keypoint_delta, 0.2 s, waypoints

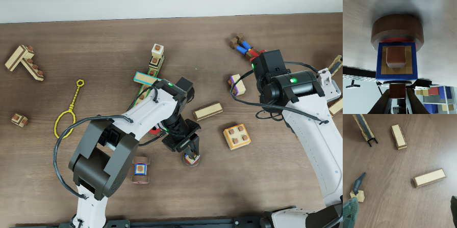R 336 673 276, 67 71 22, 30 1 -95, 85. L 65 823 183, 46 73 -51, 74 1 67, 13. Camera 896, 0 94 35, 100 0 0

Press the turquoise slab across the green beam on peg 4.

R500500500498500505501500496 L502497506494499494513500510
